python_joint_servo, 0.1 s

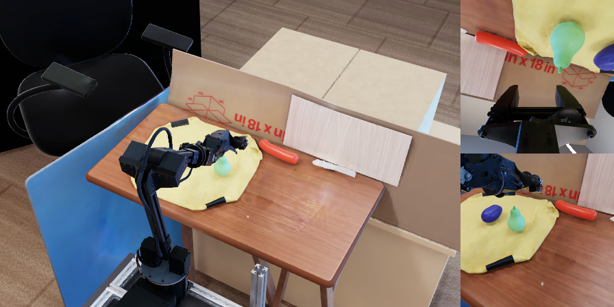R joints 8 -13 50 1 -13 -15, 336 40 98, 88 12 -45, -24 94 -22, 51. Camera -566 -474 987, 65 37 -67, 50 -87 0
arm.servo_j([0.143, -0.218, 0.865, 0.015, -0.228, -0.269])
arm.gripper.move(0.051)

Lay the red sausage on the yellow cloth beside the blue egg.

arm.servo_j([0.094, -0.200, 0.739, -0.059, -0.011, -0.322])
arm.gripper.move(0.052)
